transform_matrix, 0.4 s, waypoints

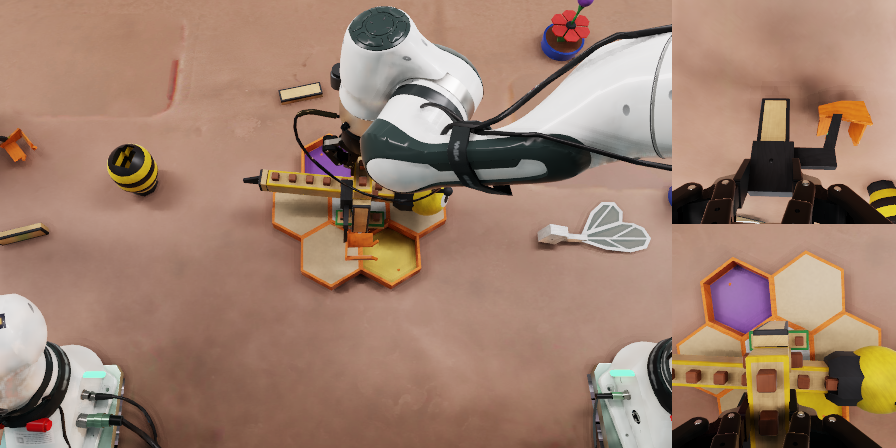R 337 -17 194, 1 1 -100, -5 -100 -1, 32. L 445 782 105, -40 -40 -83, 67 -74 3, 38. Camera -89 19 1042, 36 1 -93, 0 -100 -2
right matrix: 0.999 -0.048 0.006 0.337 -0.048 -0.999 0.012 -0.017 0.006 -0.012 -1.000 0.194; gripper: 0.032
left matrix: 0.624 0.673 -0.397 0.445 0.542 -0.739 -0.400 0.782 -0.563 0.035 -0.826 0.105; gripper: 0.038

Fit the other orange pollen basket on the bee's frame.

right matrix: 0.999 -0.048 0.006 0.337 -0.048 -0.999 0.012 -0.017 0.006 -0.012 -1.000 0.195; gripper: 0.000
left matrix: 0.625 0.734 -0.267 0.529 0.591 -0.668 -0.453 0.631 -0.511 0.125 -0.851 0.122; gripper: 0.000
